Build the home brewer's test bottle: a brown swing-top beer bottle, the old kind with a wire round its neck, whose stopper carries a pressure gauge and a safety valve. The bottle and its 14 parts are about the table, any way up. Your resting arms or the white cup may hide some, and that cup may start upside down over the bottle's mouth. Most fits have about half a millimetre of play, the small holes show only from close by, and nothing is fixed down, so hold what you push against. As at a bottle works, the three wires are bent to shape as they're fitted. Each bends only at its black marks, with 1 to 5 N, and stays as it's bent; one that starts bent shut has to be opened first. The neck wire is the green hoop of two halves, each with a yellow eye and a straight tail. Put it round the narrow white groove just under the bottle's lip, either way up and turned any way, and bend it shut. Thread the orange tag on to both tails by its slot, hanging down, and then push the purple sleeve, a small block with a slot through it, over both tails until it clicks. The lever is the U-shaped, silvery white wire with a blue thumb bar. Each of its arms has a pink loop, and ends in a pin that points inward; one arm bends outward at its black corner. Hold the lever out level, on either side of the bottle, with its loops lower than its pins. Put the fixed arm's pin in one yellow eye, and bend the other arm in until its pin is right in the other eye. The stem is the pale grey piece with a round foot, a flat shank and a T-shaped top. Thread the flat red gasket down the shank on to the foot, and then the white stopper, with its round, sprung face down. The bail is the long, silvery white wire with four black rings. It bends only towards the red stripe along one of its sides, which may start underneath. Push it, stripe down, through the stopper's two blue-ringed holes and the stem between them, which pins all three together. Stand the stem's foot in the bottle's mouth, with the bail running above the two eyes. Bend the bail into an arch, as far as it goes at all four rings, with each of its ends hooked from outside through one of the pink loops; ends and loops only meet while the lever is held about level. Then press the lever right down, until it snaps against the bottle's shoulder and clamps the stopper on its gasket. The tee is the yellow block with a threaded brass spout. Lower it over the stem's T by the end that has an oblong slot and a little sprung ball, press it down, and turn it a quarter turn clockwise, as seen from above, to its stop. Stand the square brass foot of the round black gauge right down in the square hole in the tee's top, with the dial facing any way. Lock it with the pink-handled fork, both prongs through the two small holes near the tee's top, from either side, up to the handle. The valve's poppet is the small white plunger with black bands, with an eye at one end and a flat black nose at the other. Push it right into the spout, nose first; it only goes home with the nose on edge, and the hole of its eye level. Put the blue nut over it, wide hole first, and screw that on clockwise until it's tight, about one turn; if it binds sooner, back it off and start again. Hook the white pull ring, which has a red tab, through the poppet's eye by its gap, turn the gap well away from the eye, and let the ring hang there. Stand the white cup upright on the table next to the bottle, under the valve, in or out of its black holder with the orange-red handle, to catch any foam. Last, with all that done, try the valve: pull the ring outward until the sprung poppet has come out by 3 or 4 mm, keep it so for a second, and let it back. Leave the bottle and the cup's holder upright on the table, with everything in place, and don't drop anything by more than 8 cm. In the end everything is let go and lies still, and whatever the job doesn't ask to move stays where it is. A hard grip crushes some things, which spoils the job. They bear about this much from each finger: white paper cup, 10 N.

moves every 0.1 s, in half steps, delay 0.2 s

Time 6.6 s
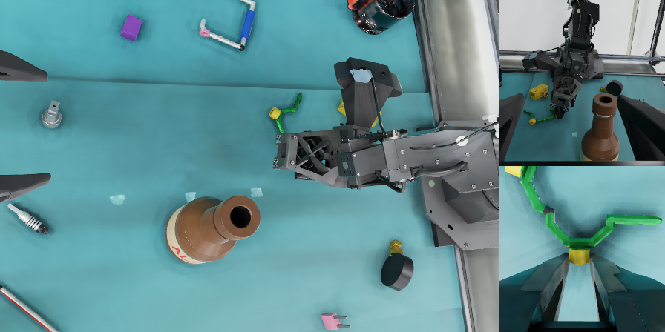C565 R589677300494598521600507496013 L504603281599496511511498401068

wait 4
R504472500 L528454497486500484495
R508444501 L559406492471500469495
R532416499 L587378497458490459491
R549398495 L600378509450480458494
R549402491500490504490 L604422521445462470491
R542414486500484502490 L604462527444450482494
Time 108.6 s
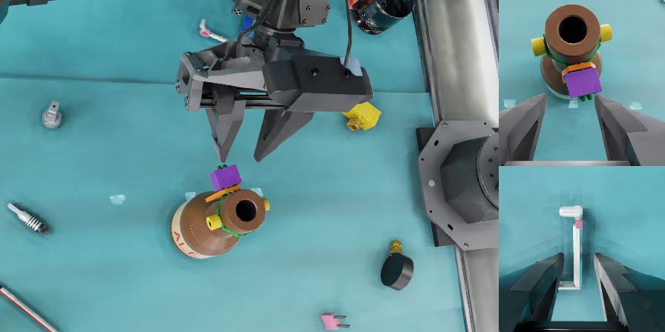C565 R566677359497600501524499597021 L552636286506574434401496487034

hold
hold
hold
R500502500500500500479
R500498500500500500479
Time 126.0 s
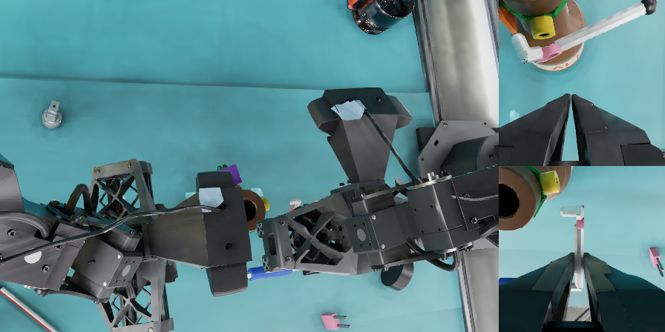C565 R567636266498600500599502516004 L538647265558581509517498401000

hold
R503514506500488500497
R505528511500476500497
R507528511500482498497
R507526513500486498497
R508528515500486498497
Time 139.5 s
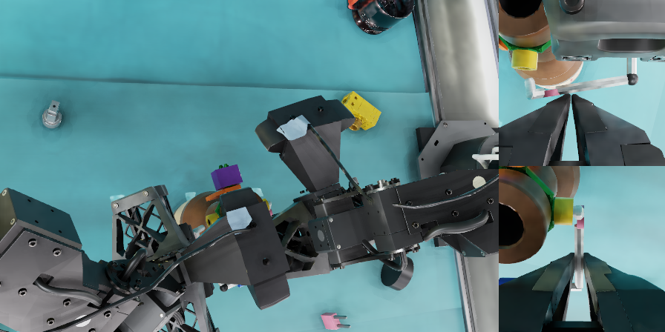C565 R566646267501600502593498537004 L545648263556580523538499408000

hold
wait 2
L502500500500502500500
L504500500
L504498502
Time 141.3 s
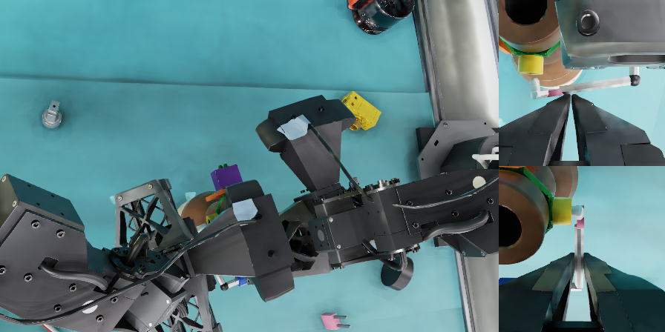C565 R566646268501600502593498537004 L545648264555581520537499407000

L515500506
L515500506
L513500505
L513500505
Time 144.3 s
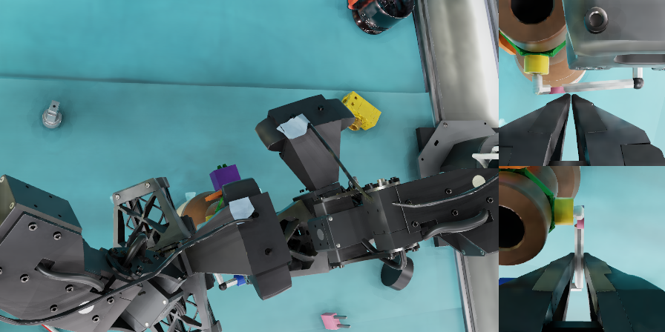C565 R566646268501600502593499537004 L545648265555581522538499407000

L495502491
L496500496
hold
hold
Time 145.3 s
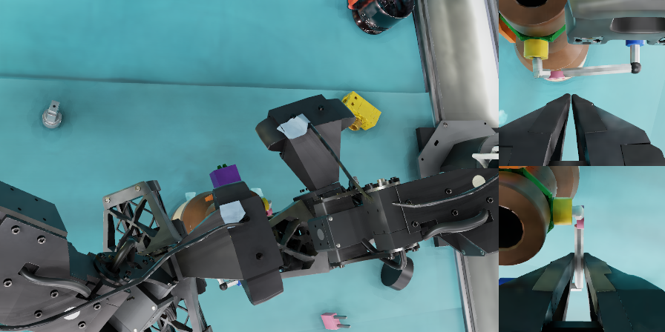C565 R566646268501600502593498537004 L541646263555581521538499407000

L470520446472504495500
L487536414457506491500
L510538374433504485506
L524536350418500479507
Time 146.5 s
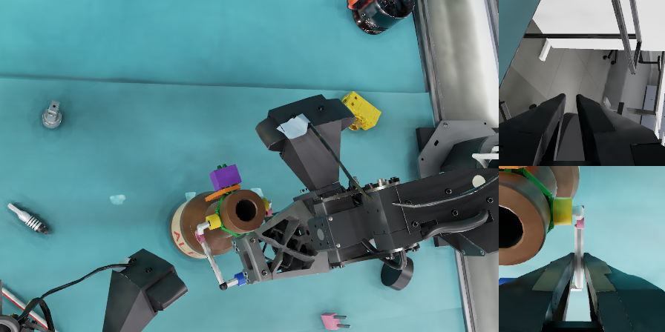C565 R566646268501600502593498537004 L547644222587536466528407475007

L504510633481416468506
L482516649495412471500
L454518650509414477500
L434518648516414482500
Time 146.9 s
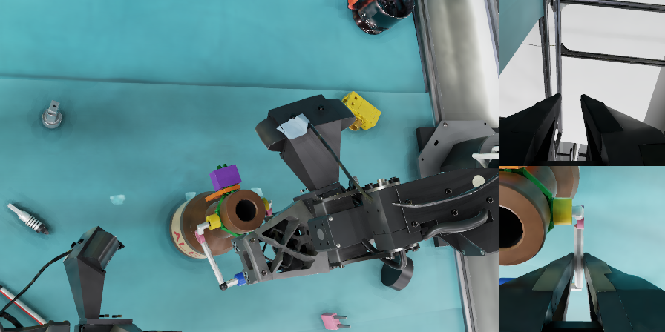C565 R566646268501600502593498537004 L551641240599510505510401505014

L450518593515444492500
L473516543512474499500
L489516513508492503500
L495516506508498505500
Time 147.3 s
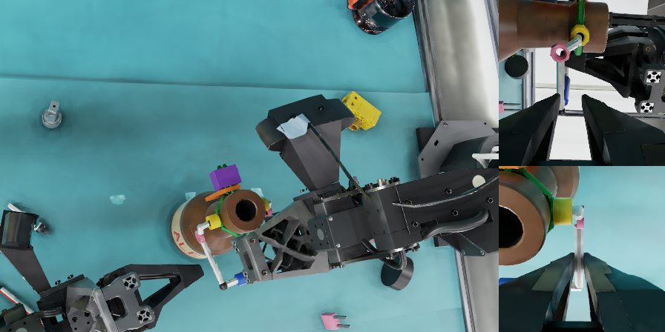C565 R566646268501600502593498537004 L543642261589498545497400503015

L496514504506500505500
L496514504506500505500
L498510502
L498506502
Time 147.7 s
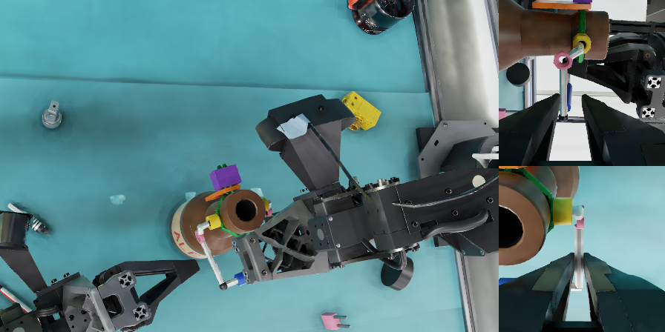C565 R566646268501600502593498537004 L542643262588498547497400501015

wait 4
L504500500
L506502503498498496500
L510502505
L512500505
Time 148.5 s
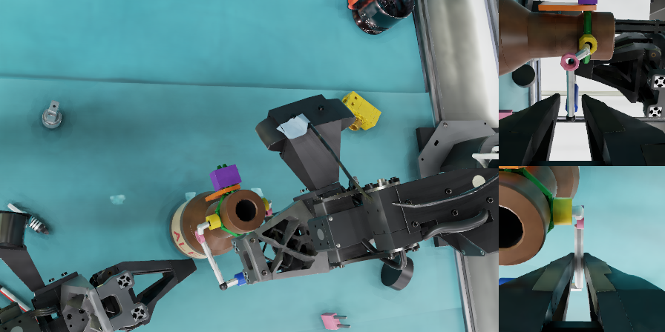C565 R566646268501600502593498537004 L542644262588498547499400499015

L517494508
L523494513
L525494515
L523494513
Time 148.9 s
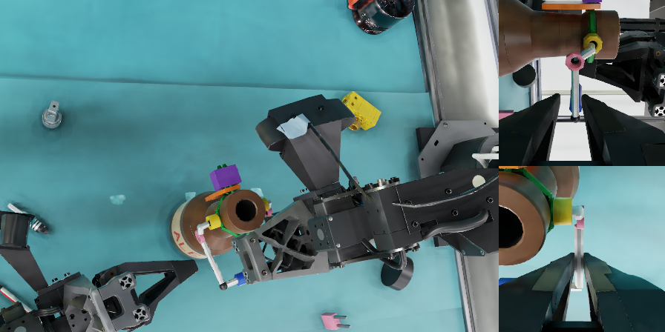C565 R566646268501600502593498537004 L543645262588497547498400499015

L519494510
L521494510
L523494511
L519494510
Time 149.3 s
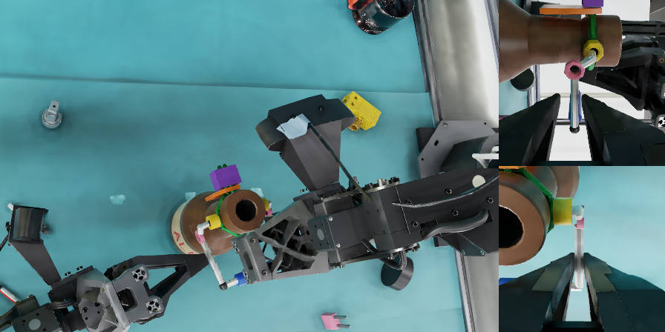C565 R566646268501600502593498537004 L546645263588497547497400499015

L513494507
L509494507
L508494505
L508492505
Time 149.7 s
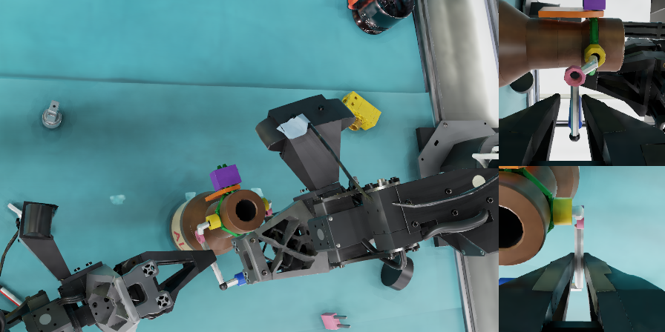C565 R566646268501600502593498537004 L547645264588497547497400499015

L508494505
L506496503
L504496502
hold
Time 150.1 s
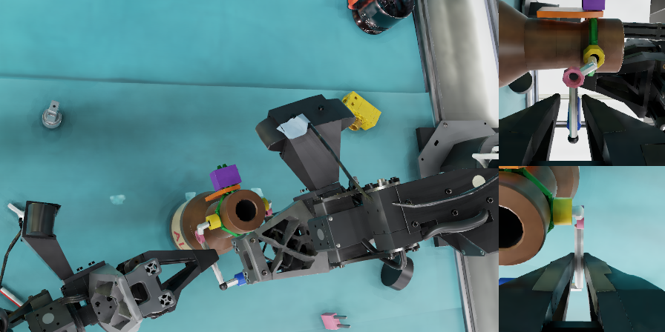C565 R566646268501600502593498537004 L548645265588497547497400500015

hold
hold
hold
L500498500500500498485
L500500500500500498485
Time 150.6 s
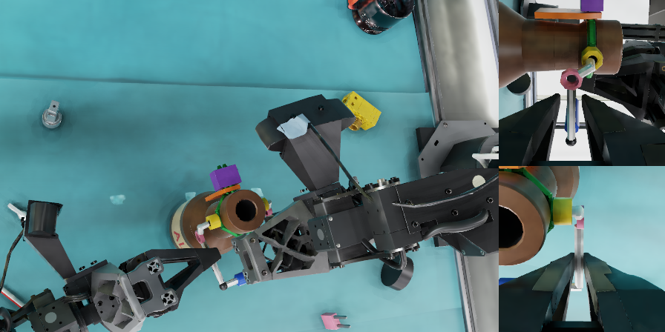C565 R566646268501600502593498537004 L548644265588497547497400500015

hold
hold
hold
hold
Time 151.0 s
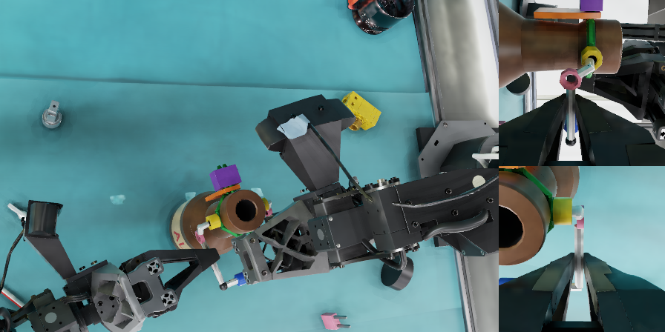C565 R566646268501600502593498537004 L548644265588497547496400500004

L496500500500492498497
L494500499500484498497
L492498497500478496497
L492498497500476496497
L492498497500476496497
L492498497500476496497
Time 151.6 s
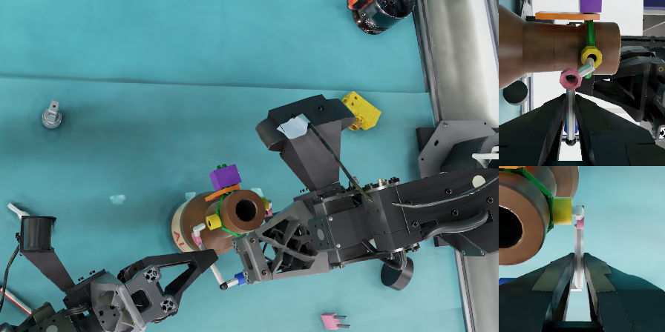C565 R566646268501600502593498537004 L548644264583495555494400499004

L492498497502476496497
L490498495502478496497
L492498497500486498497
L496498500500492500497
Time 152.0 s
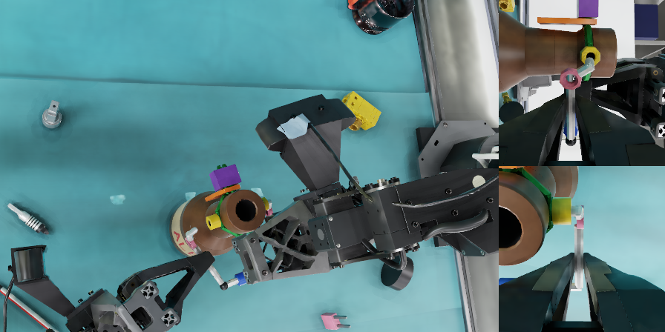C565 R566646268501600502593498537004 L546644264574492567492400497004

hold
hold
hold
hold
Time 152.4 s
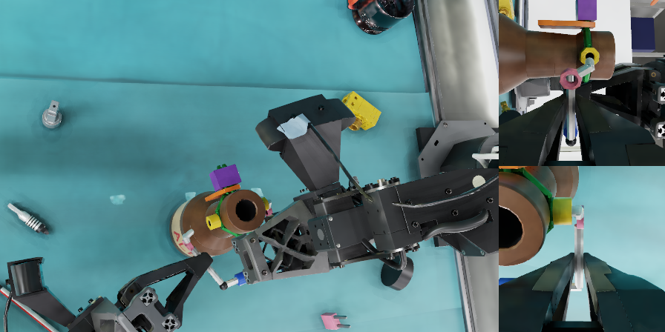C565 R566646268501600502593498537004 L546644264572492569492400497004

hold
L498498498502500500515
L498500498502500500515
L500500500500500500511
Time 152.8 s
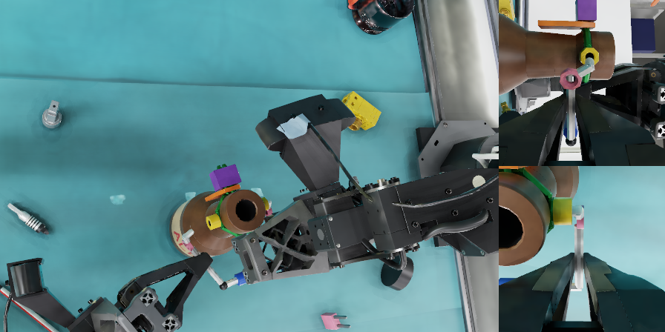C565 R566646268501600502593498537004 L546644264571492570492400497006

hold
L500500496
L500500496
hold
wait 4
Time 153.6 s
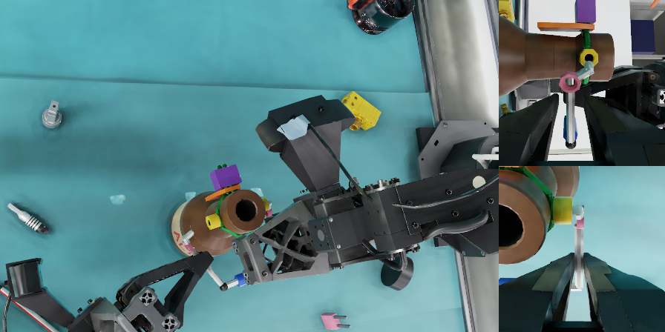C565 R566646268501600502593498537004 L546644264571492570492400497017

L490500481498504500500
L480502464498506500500
L505494436492526499500
L533488417486544498500
L562476396484566502500
L575468379483580506500
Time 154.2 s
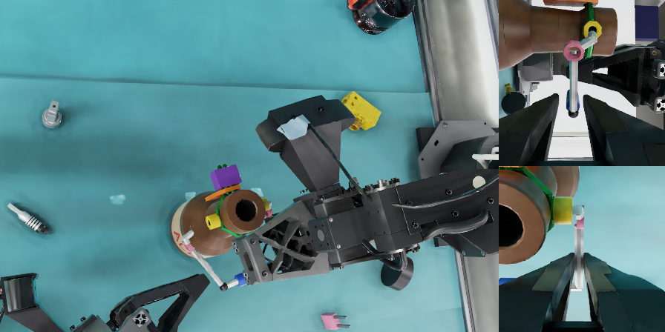C565 R566646268501600502593498537004 L547644254580495560492400502017

L565464366491586513496
L550464369496586516500
L524470372508586521495
L503474378520586524500
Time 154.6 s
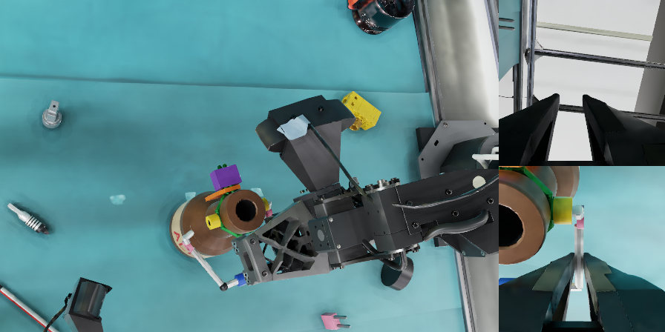C565 R566646268501600502593498537004 L558641234598504519501401511015

L480488405535578528500
L465500430545570529500
L460508482559554531500
L459514524571542530500
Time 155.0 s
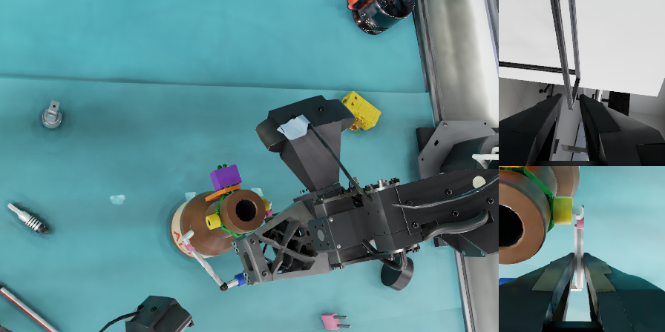C565 R566646268501600502593498537004 L558640213593523470521403491012

L459512562578534526500
L457512584580530527500
L452504613584524527495
L445498635585520531495
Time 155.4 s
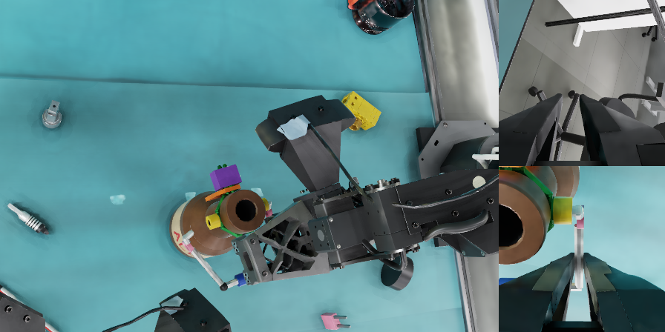C565 R566646268501600502593498537004 L549646216575556464530423443012

L455482658584506525500
L467468671582496519500
L482466651567488511496
L492466626552486506500
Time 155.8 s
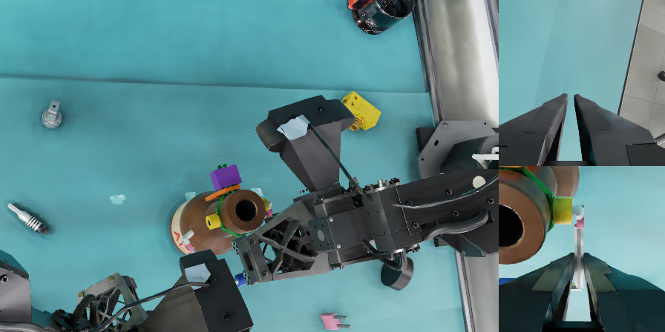C565 R566646268501600502593498537004 L538647239558581493531469410004

L517498582530490501500
L537526552514492498500
L531528528504494498500
L519514512
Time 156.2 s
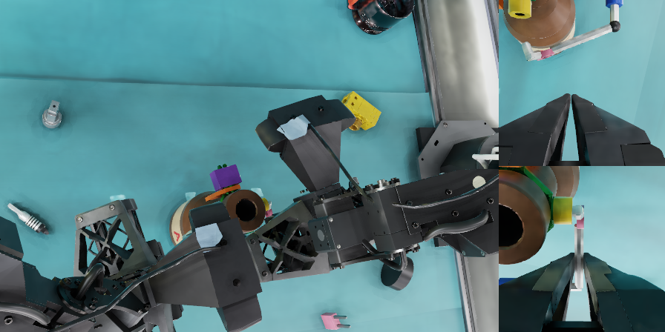C565 R566646268501600502593498537004 L537645259554582520536499407000

L512502503
L510500503
L510502501
L510500501
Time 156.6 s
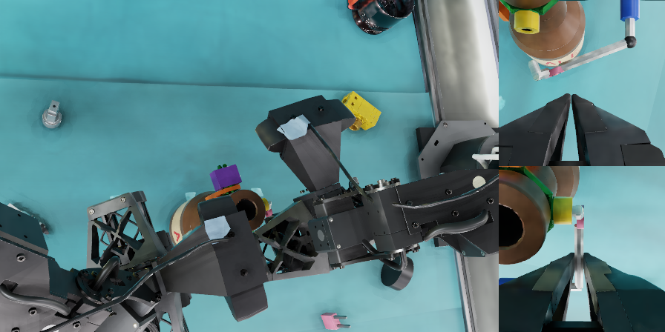C565 R566646268501600502593498537004 L539648261554582521537500407000

L508500503
L504500504
hold
hold
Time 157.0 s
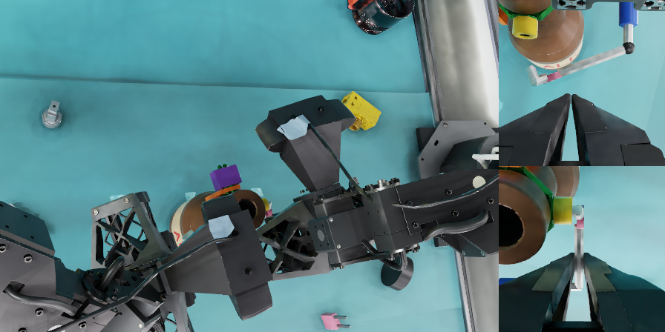C565 R566646268501600502593498537004 L540648261554581522538499408000

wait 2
L506498503
L513496505
L512498503
L510500503500502500500
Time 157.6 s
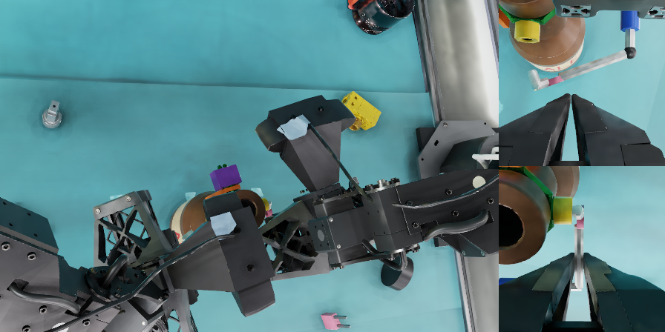C565 R566646268501600502593498537004 L541648262554581522539499408000

L510498503
L510498503
L508498505
L507498507
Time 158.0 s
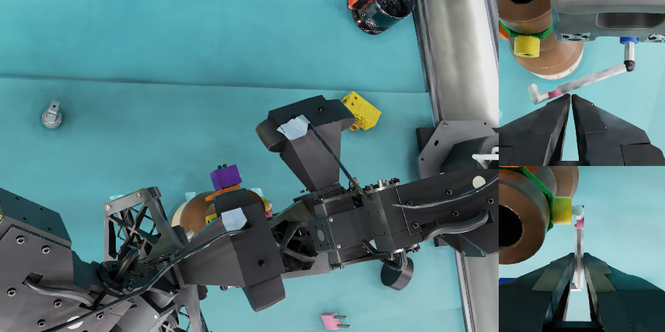C565 R566646268501600502593498537004 L543648262554581521538499408000

L507498509
L509496509
L509496509
L507496509
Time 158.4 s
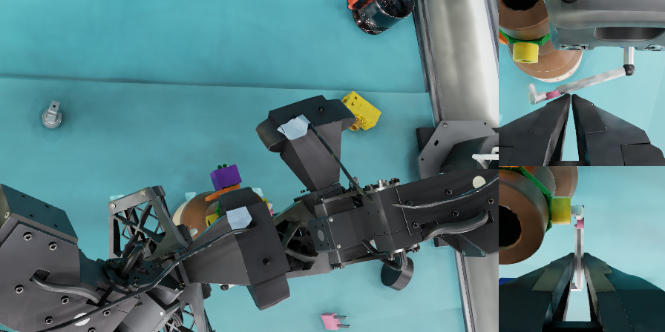C565 R567646268502600502593498537004 L544648263554581521538499407000

L505498507
L504498504
L502498504
L502498504
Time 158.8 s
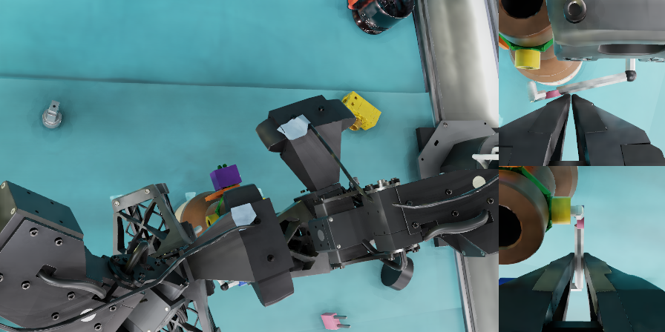C565 R566646268502600502593498537004 L545648263554581521538499408000

L504496502
L502496504
hold
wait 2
L502498502
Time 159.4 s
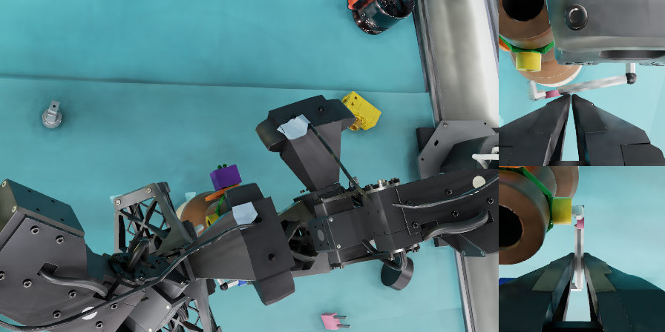C565 R566646268501600502593498537004 L545648264554581521538499407000

L502498502
L504498504
L504498504
L504500502
L504500502
L504500500
L504502500
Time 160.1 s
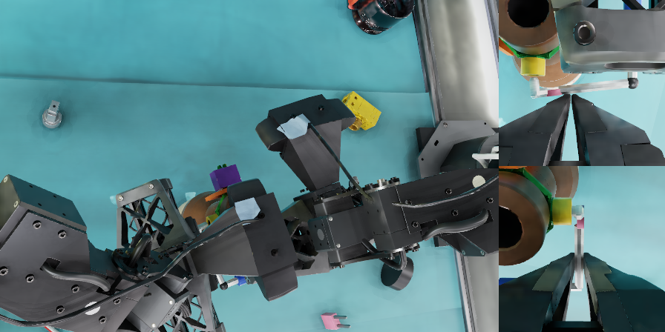C565 R566646268501600502593498537004 L545647264554581521538499407000

L504502500
L506502503
L506502503
L506502505
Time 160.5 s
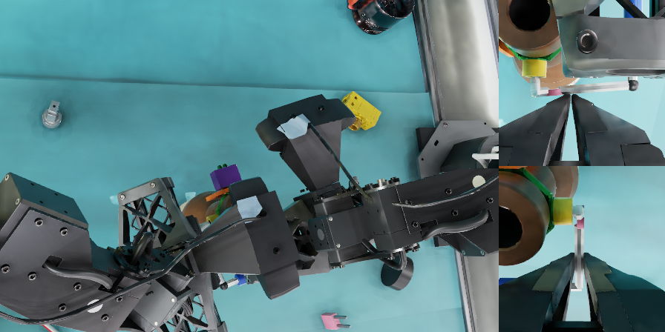C565 R566646268501600502593498537004 L546647264554581521538499407000

L508502503
L508502505
L508502505
L510502505
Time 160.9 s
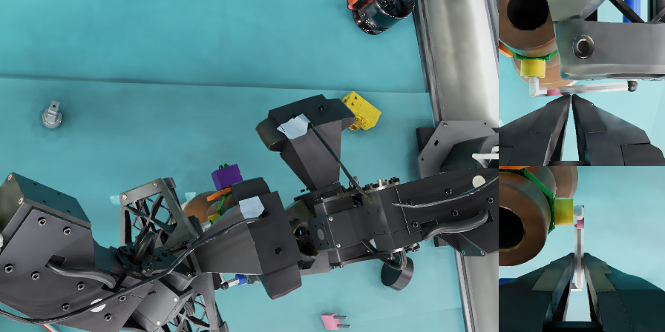C565 R567646268502600502593498537004 L546647264554581521538498407000

L511500507
L511500507
L509500507
L509500509
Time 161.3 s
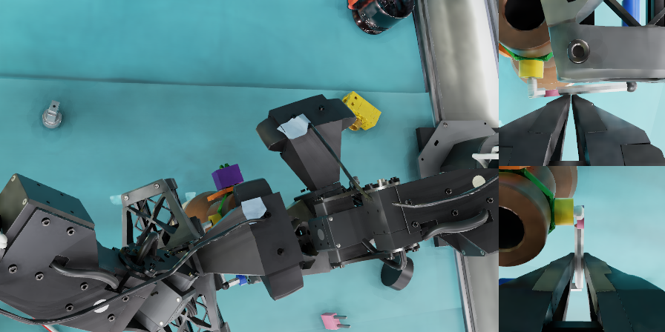C565 R567646268502600502593497537004 L546647264554582521538499407000

L509500509
L509500509
R496498498 L509500509
L509500509
L509498509
L509498509
L507500509
L509500509
L509498509
L509498509
L509500509
L503500506
L498500504
L494498499
L488500497
L485500494
L479502492
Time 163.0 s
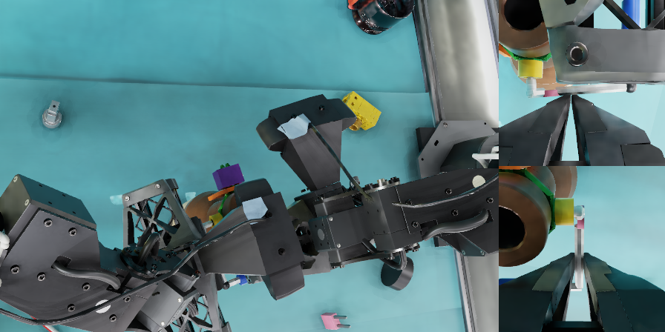C565 R567646268502600502593497537004 L546647264554582521538499407000

L483500490
L487500489
L487502487
L487502487
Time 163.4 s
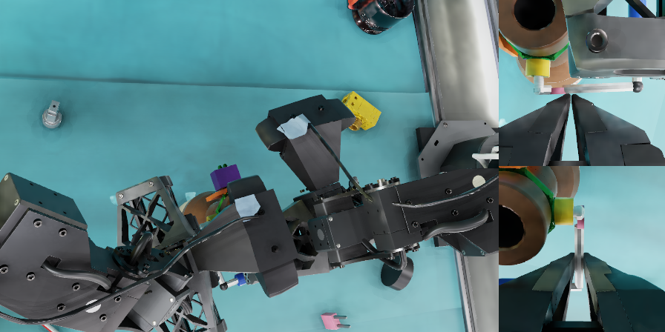C565 R566646268501600502593498537004 L545647265554581522539499408000

L487504487
L489502487
L491504489
L495502489
L496502496
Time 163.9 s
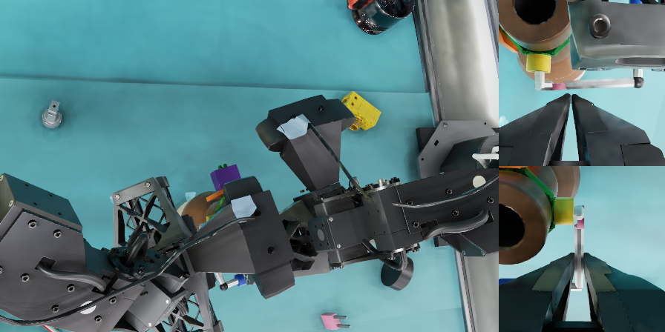C565 R566646268501600502593498537004 L544647264554581522538499408000

hold
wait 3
L478482496
L456462493
L450470482494502497514
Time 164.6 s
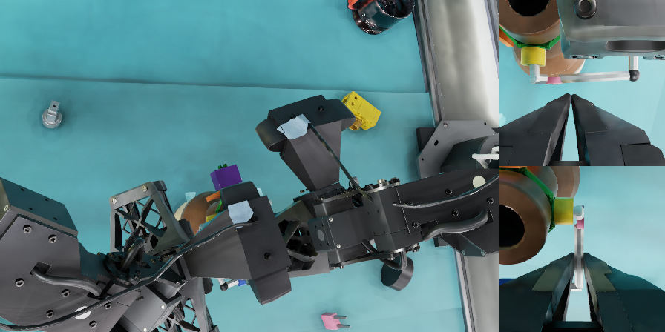C565 R566646268501600502593498537004 L543647264554581522538499408000

L452494479490502499505
L470522444474504497500
L487536414456506493500
L510540374433504483506
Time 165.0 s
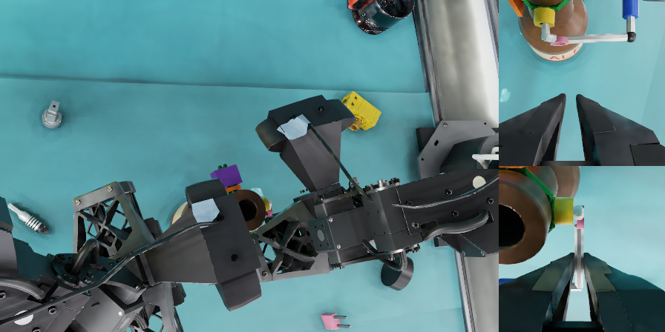C565 R566646268501600502593498537004 L536643260556581517537494407004

L524536352418498477507
L539526359410486474507
L548514376410478472505
L548500409412472472500
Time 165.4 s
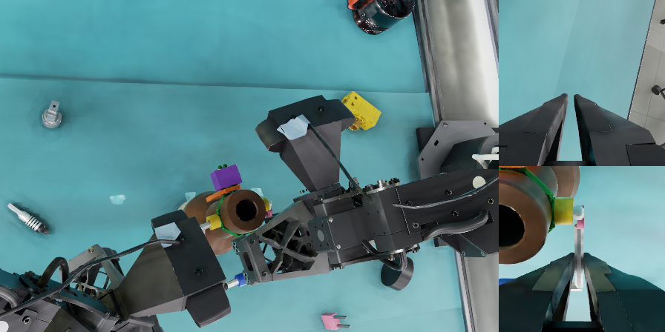C565 R566646268501600502593498537004 L538647239566574484534452419005

L542492428416470473500
L543486472427460468500
L543486511437450465500
L537494564452434465506
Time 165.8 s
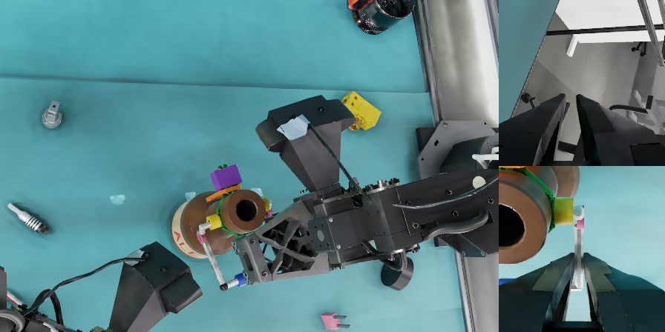C565 R566646268501600502593498537004 L546645223582545464531413463007

L527502602464424464506
L502510631481416468506
L482514647495414471500
L454518650507414477500
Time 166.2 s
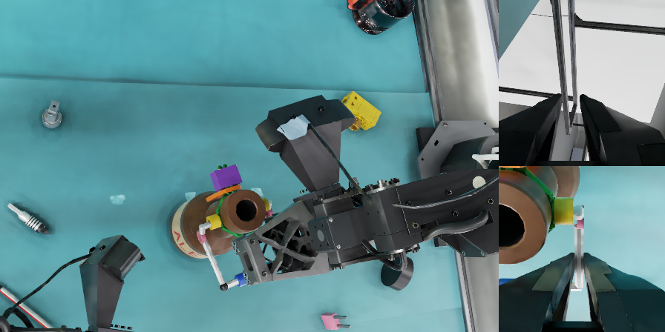C565 R566646268501600502593498537004 L552641234598515492516401502013

L436518648516416480500
L450518593515446490500
L473516543510474499500
L489516513506492505500
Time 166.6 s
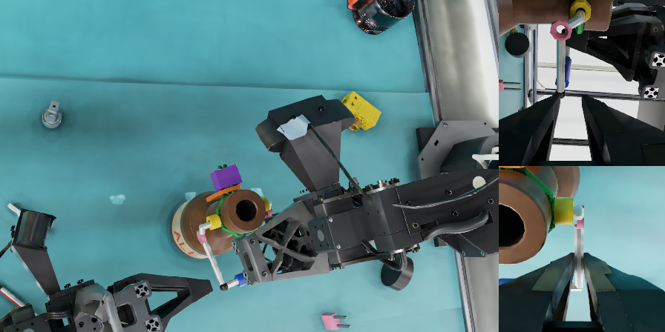C565 R566646268501600502593498537004 L545642258592499540497400504015

L494514503506498505500
L496514502506500505500
L496514502506500505500
L498510502
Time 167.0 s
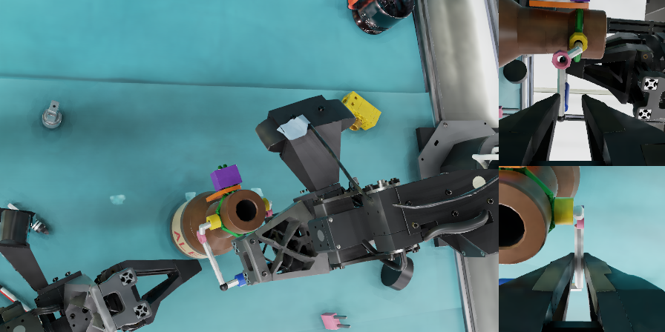C565 R566646268501600502593498537004 L542642261589498546496400503015

L498506502
L500504502
hold
hold
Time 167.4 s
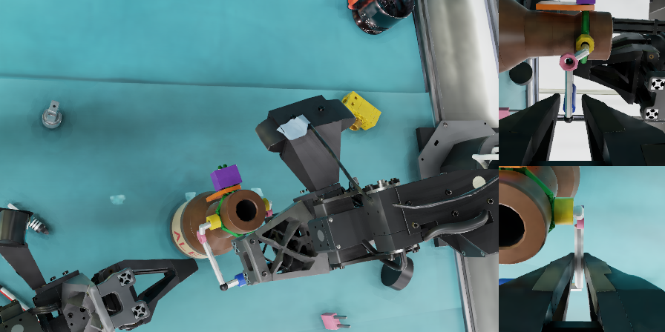C565 R566646268501600502593498537004 L542643262589499546498400501015

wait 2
L506500505
L511500507
L517502510
L523500515500498498500
